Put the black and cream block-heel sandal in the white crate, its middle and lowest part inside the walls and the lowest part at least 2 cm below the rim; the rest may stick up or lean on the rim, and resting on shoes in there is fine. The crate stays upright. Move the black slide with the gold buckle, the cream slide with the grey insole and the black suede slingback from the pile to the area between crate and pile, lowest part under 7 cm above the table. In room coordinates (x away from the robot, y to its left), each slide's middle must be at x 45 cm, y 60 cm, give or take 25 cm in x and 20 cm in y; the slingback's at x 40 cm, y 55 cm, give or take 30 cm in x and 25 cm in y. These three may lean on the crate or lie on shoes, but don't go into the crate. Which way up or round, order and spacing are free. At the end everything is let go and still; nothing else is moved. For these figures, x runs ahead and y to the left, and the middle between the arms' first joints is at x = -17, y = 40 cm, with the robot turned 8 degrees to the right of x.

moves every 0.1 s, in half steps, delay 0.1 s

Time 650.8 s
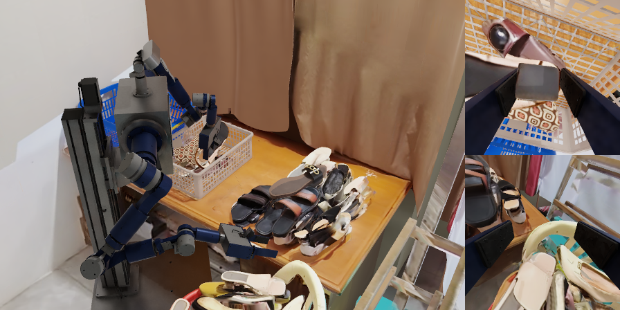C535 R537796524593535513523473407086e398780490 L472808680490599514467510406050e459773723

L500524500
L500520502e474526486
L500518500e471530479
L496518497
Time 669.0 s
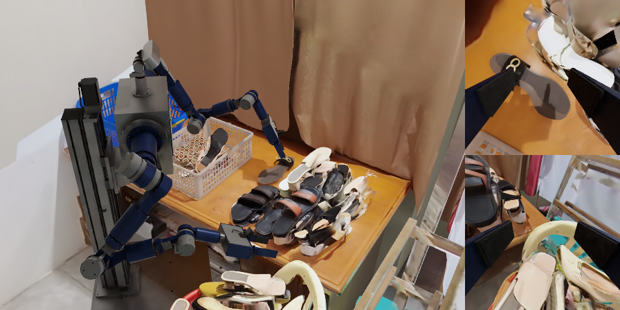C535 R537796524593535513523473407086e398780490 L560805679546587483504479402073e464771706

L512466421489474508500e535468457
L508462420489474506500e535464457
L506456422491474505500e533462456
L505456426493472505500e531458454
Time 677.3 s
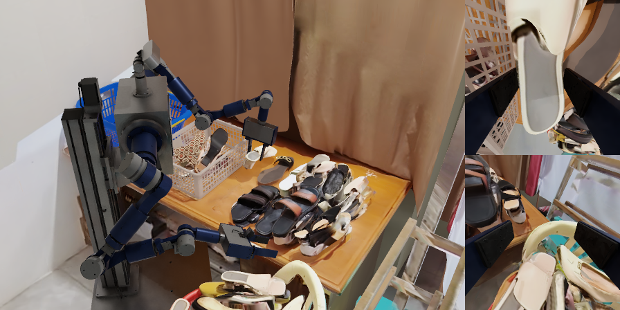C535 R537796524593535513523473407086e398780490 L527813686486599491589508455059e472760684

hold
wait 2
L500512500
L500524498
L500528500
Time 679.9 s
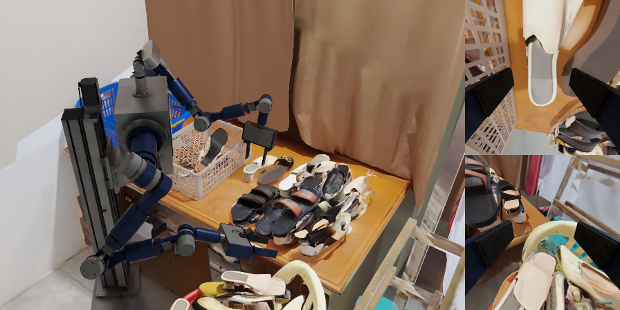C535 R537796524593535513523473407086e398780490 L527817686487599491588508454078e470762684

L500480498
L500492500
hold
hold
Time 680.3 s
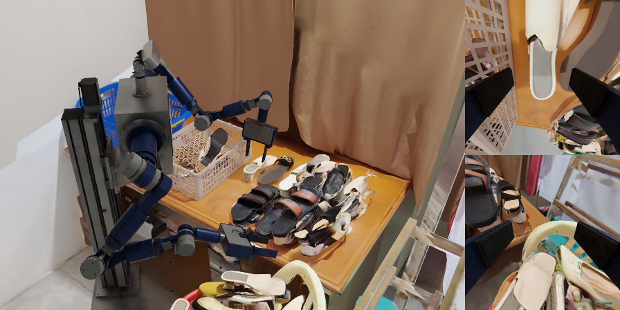C535 R537796524593535513523473407086e398780490 L527815685487599491588508454078e471760684

hold
L505486505503502496500e502496498
L514446516510506489500e503492490
L518402527517508480500e507484481
L513376532520508473500e506482477
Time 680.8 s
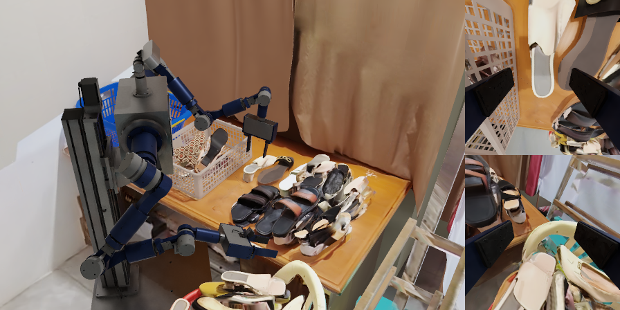C535 R537796524593535513523473407086e398780490 L530803689495600499587504451078e472759682

L502374529518504472500e506482477
L491396519513502480500e505482479
L491436509506500487500e504488486
L497478504e501496496
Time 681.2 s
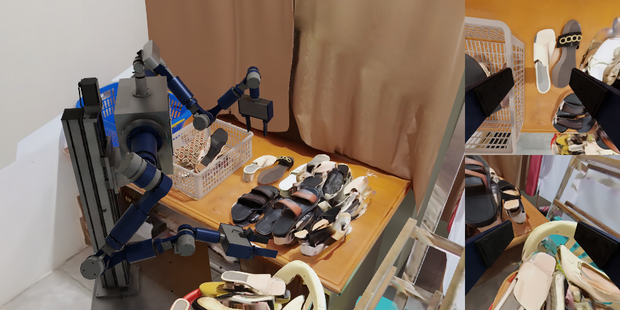C535 R537796524593535513523473407086e398780490 L529781694512599509586495449078e473756678

L500498500
hold
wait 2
R506506503502498502500e509504497
R521520511507494509500e536514489
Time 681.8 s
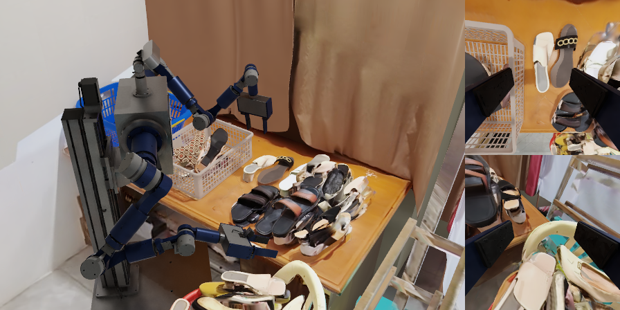C535 R538797524592536513524474407086e401781490 L529780694512599509586494449078e473755677

R539534524510490516500e568524480
R553538536513484520500e599526473
R562534544514478526500e623522466
R563520548512474528500e637512464
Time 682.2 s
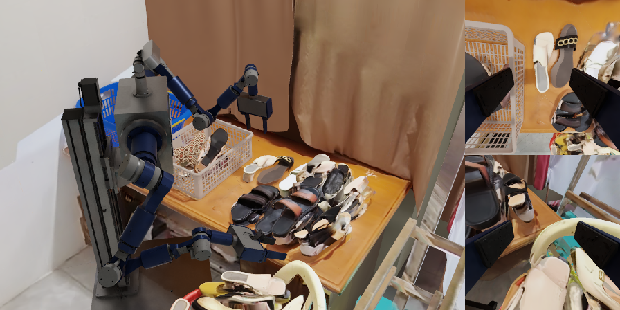C535 R548805531583548528538488408086e418784485 L529781694512599509586494449078e473755677

R558500545510470526500e639496465
R549482540509468524500e633482466
R538468528507470521500e620470468
R528460518505474517500e599466473
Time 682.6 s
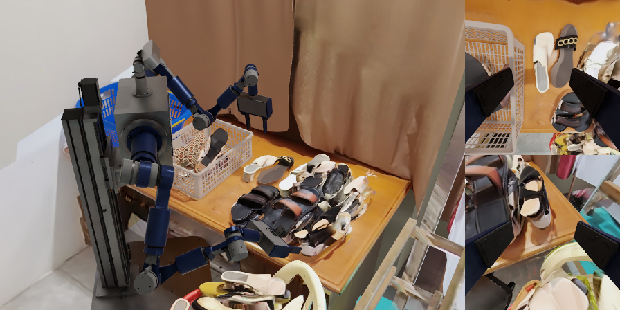C535 R558803540563560549559503419086e445783478 L529781694512599509586494449078e473755677

R517460509504482513500e572468479
R510472503501490506500e540480488
R504488501e515492496
hold
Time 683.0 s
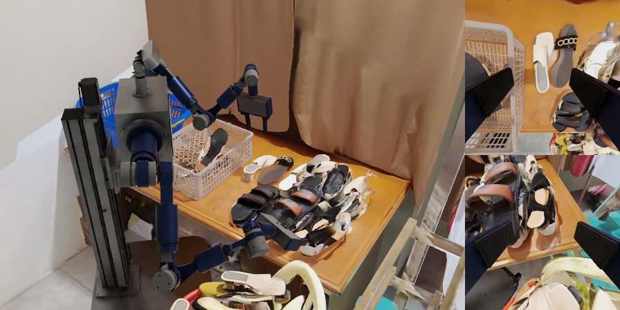C535 R560797541555562555566507425086e457778475 L529781694512599509586494449078e473755677

hold
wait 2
R503510507503498505486
R508520511504498511486
R510522514504498513495
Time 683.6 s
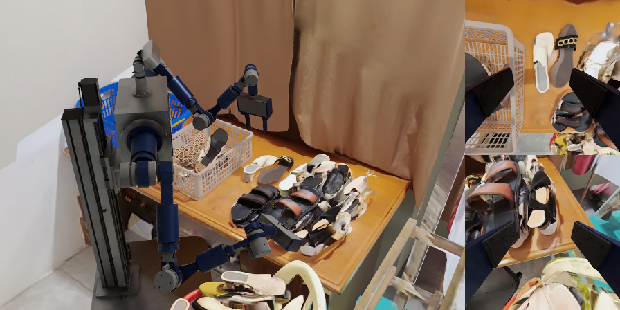C535 R561799542553563556567510426076e458778475 L529781694512599509586494449078e473755677

R510520514504498511500
R508516511505498509500
R508518511505498509500
R510520514504498511500
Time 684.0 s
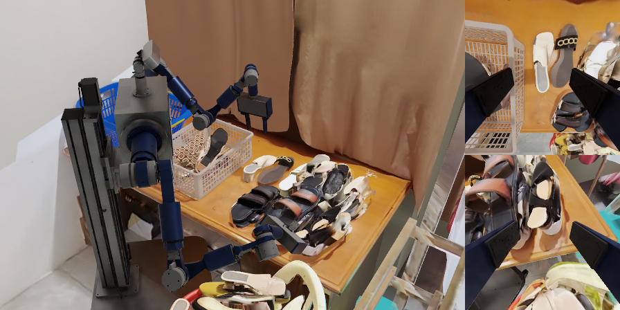C535 R563803545547566559566518427073e463777478 L529781694512599509586494449078e473755677

R510520516504498513500
R510520516504498511500
R508516511505498509500
R510514512
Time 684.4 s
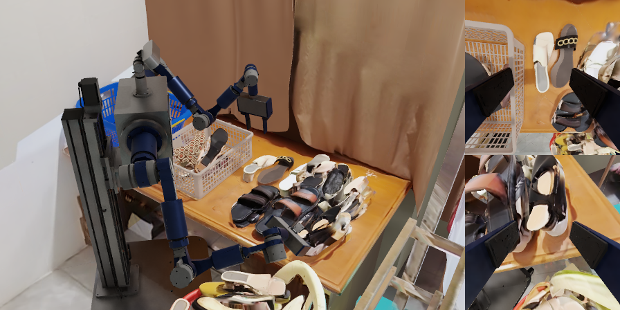C535 R565808548540567562566526429073e468777481 L529781694512599509586494449078e473755677

R512518516
R509520518
R506514511
R508512511
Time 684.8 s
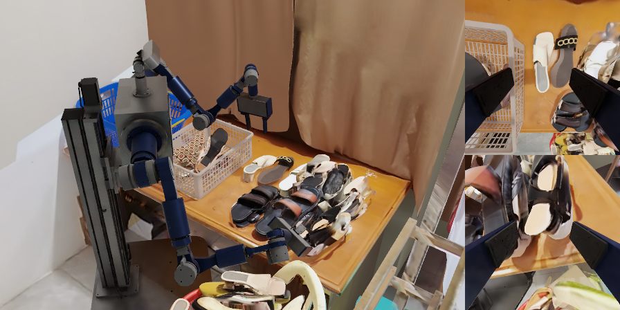C535 R566812551539568563566528430073e470778485 L529781694512599509586494449078e473755677

R512516516
R508512513
R504510511
R507512509
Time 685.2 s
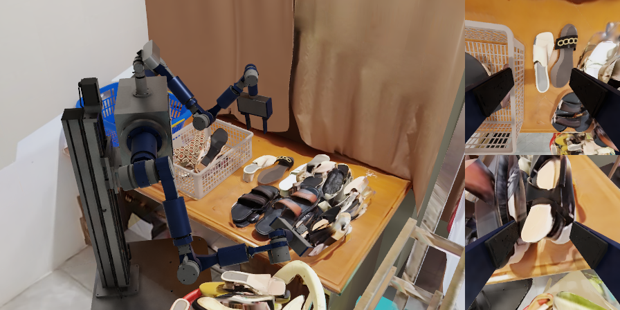C535 R568815554539567563566528430073e471778487 L529781694512599509586494449078e473755677

R516506502497498495500
R523500493491496491500
R525500498491494491500
R524500504493494491500
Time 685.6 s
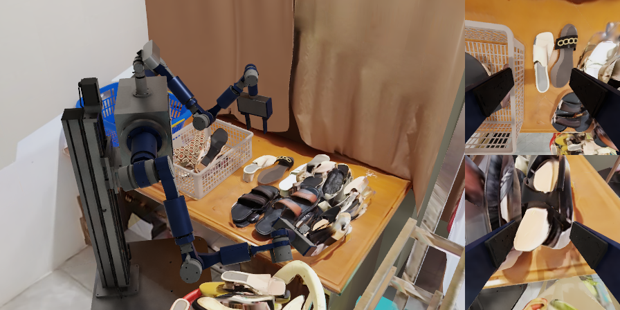C535 R571815554540568561569522431073e473778488 L529781694512599509586494449078e473755677

R523498512497496493500
R520498517497496495500
R517498521497494495500
R517500521499494496500
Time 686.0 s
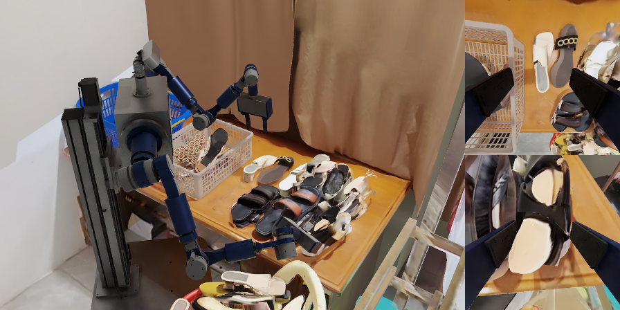C535 R576815557541568561573516433073e477776491 L529781694512599509586494449078e473755677

R519500519499494496500
R519498519497494495500
R509498518
R500498512
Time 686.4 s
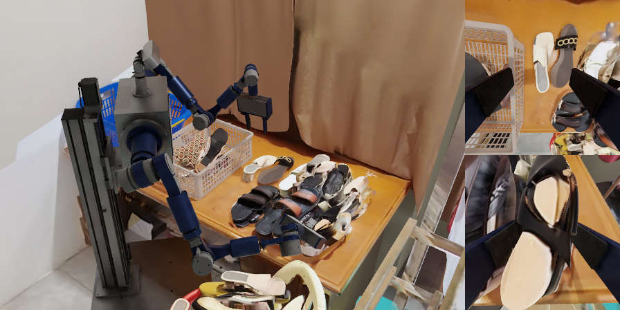C535 R580815561541568561576512436073e481775494 L529781694512599509586494449078e473755677

R499500506500500500460
R500502502500500500460
R500502498502502502460
R500500500500500502460
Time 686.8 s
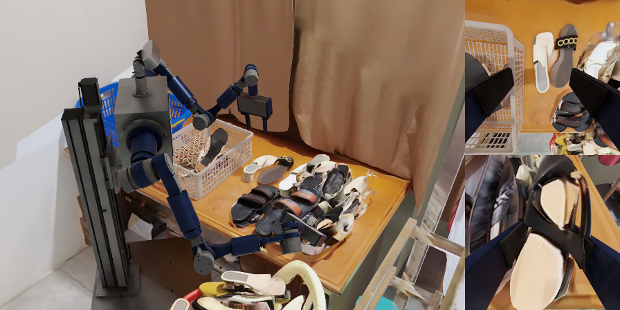C535 R580814562541567562576512436054e481775495 L529781694512599509586494449078e473755677

R500500500500500500460
R505490497503502496490
R507478493505502495490
R509476493507502495490
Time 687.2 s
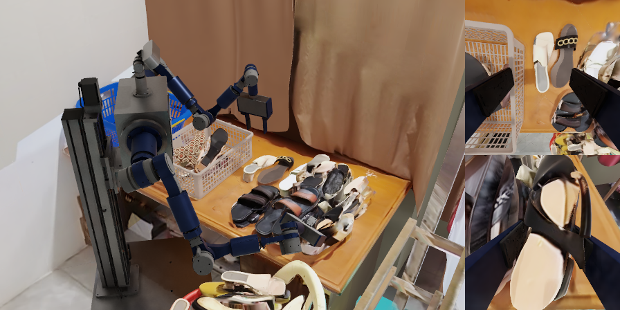C535 R580814562541567562576513436054e481776495 L529781694512599509586494449078e473755677

R507474497505504497490
R502470498502504500490
R502470498502504500490
R502474498
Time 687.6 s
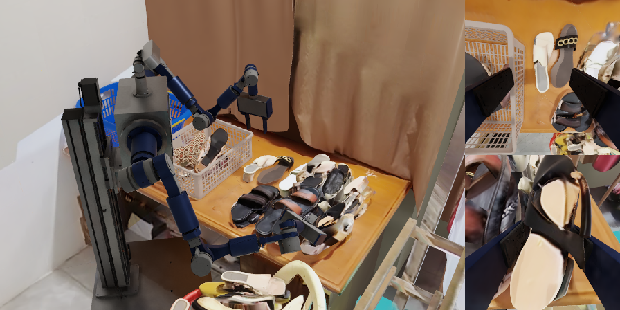C535 R581809562544564563574514434054e480776494 L529781694512599509586494449078e473755677

R500474500502502500490
R500472500504504501490
R502472500502504500490
R500470500502504500490
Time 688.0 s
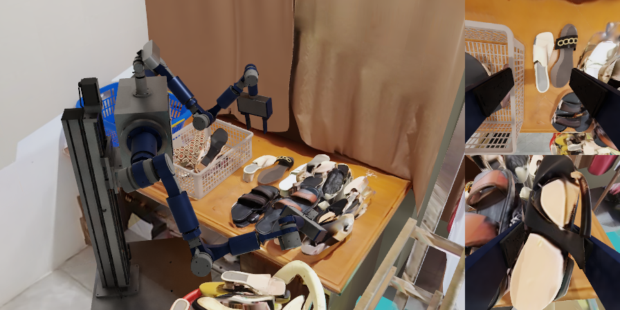C535 R581803561545564562572515432054e480775493 L529781694512599509586494449078e473755677

R500478500
R500482500500502500490
R500474500502504502490
R502470500502504500490
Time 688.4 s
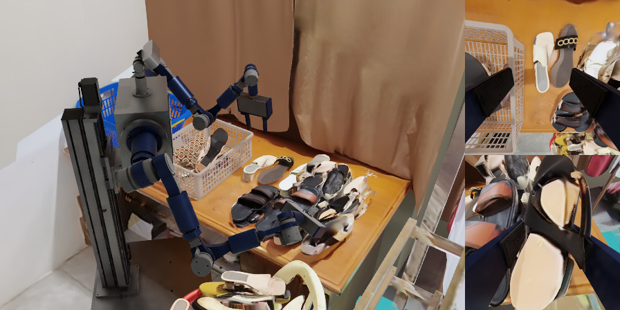C535 R581799561546563562570517430054e481774493 L529781694512599509586494449078e473755677

R502470500500504500490
R500480500
R500480500502502500490
R500474500502504500490
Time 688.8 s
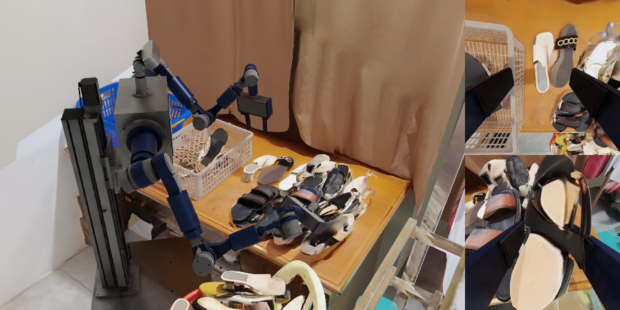C535 R581793561548563561567518428054e482773492 L529781694512599509586494449078e473755677

R500470500502504500490
R500470500502504500490
R502480500
R500492500
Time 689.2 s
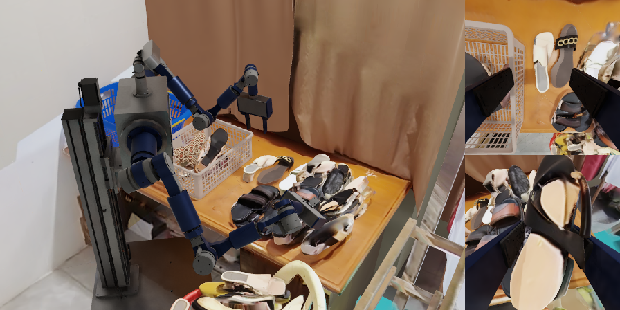C535 R581788561549563560565519427054e483772492 L529781694512599509586494449078e473755677

hold
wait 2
R499492508498500498490e502496498
R494476525495500493490e505490491
R485454548494500485490e509480481
